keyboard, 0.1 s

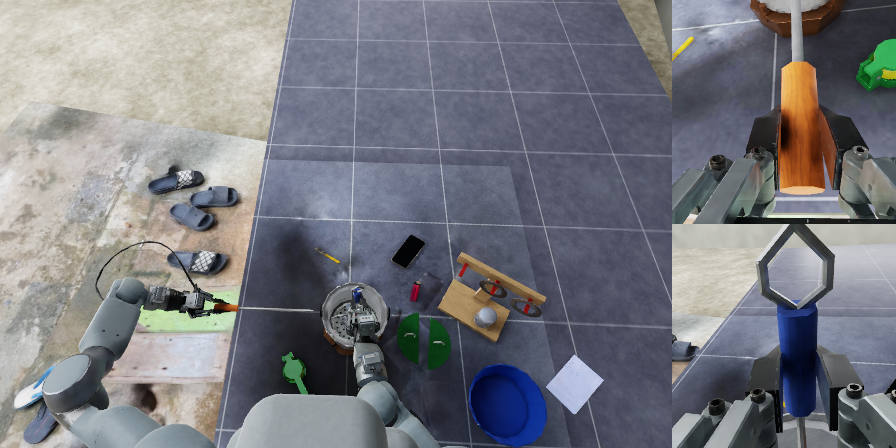R 44 1046 355, -12 21 97, 99 1 12, 20. L -370 1210 369, 82 57 4, -4 12 -99, 22. Camera 1434, -1 87 49, 100 1 0

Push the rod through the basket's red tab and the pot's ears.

R> x20 L> x22
